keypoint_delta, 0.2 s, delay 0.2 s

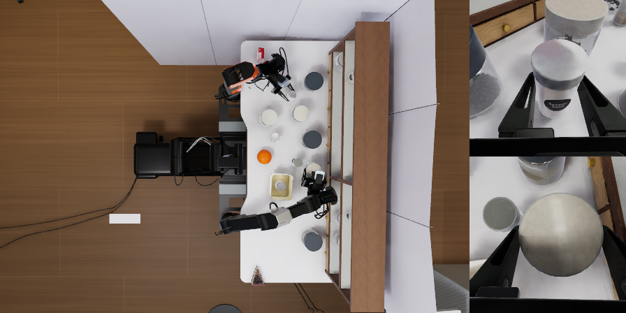R 380 1880 -118, 12 71 69, 98 0 -18, 76. L 278 1919 236, 68 28 -68, -70 -2 -71, 42. Camera 2001, 1 100 -3, 100 -1 0

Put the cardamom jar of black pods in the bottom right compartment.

R502496499512500498488499503 L510480500514498512493495493
